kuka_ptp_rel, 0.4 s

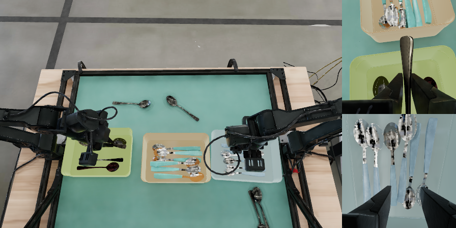R joints 4 72 50 -68 0 8, -15 -273 103, 1 0 -100, 100 -5 1, 29. L joints 1 53 39 -42 4 7, -6 216 143, -5 -56 -83, -99 12 -2, 8. Camera -290 -16 1016, 42 2 -91, 0 -100 -2

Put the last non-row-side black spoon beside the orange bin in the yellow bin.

R: GRIP(30.6)
L: PTP_REL {A1 1.46, A2 -5.44, A3 -5.57, A4 1.29, A5 -1.76, A6 -4.35}
L: GRIP(0.0)
